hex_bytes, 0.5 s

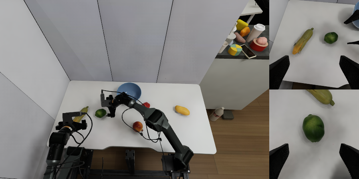R -203 979 501, -55 83 8, -15 -19 97, 96. L -352 839 343, -6 75 66, 100 1 8, 97. Camera 1091, 0 82 57, 100 0 0

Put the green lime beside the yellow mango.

8698048967F083A800090800800800800800800034
